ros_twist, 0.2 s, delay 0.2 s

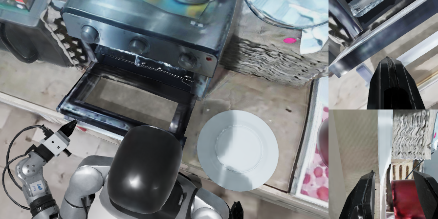R 39 -248 22, 98 18 -6, 5 2 100, 43. L 104 283 113, 92 -25 -31, -37 -82 -44, 0. Camera -3 -33 950, 27 9 -96, 32 -95 0

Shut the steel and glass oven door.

right_twist: {linear: {x: 0.001, y: -0.002, z: -0.009}, angular: {x: 0.00, y: -0.03, z: -0.02}}
right_gripper: {position: 0.044}
left_twist: {linear: {x: 0.066, y: 0.005, z: 0.099}, angular: {x: -0.25, y: 0.09, z: 0.08}}
left_gripper: {position: 0.000}
